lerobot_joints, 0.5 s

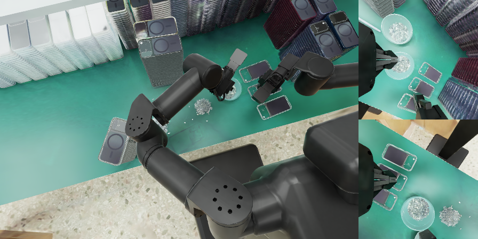R joints -61 -50 91 -125 23 44 76, 337 -145 87, 0 0 -100, 84 54 0, 2. L joints -59 33 -71 -103 96 69 36, 398 16 107, 21 -32 -92, -78 -63 4, 2. Camera 127 293 968, 20 -6 -98, -27 -96 0
{"right_j1.pos": -61.0, "right_j2.pos": -49.8, "right_j3.pos": 91.4, "right_j4.pos": -124.6, "right_j5.pos": 23.0, "right_j6.pos": 44.4, "right_j7.pos": 75.8, "right_grip.pos": 2, "left_j1.pos": -59.3, "left_j2.pos": 33.1, "left_j3.pos": -70.7, "left_j4.pos": -103.1, "left_j5.pos": 96.1, "left_j6.pos": 68.5, "left_j7.pos": 36.1, "left_grip.pos": 2}

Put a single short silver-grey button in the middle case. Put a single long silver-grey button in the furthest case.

{"right_j1.pos": -54.2, "right_j2.pos": -56.4, "right_j3.pos": 86.9, "right_j4.pos": -114.6, "right_j5.pos": 21.2, "right_j6.pos": 33.0, "right_j7.pos": 68.0, "right_grip.pos": 0, "left_j1.pos": -59.2, "left_j2.pos": 17.0, "left_j3.pos": -76.7, "left_j4.pos": -90.4, "left_j5.pos": 70.2, "left_j6.pos": 55.5, "left_j7.pos": 16.1, "left_grip.pos": 0}
